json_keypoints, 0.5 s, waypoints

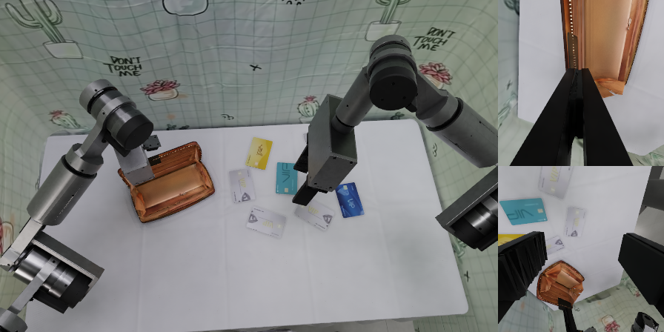R 418 -102 199, -23 28 -93, -94 16 29, 70. L 506 238 135, 10 10 -99, -92 -36 -13, 0. Camera 190 14 832, 39 -2 -92, -5 -100 0
{"right": {"points": [445.8, -135.7, 310.9, 460.0, -109.0, 186.4, 375.2, -94.2, 212.3]}, "left": {"points": [493.6, 225.6, 253.4, 496.5, 234.4, 133.3, 515.0, 241.6, 136.0]}}

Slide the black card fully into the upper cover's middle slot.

{"right": {"points": [445.8, -135.8, 310.6, 460.0, -109.0, 186.0, 375.0, -94.2, 212.1]}, "left": {"points": [495.6, 228.0, 245.5, 498.1, 236.2, 125.4, 516.8, 243.6, 128.0]}}
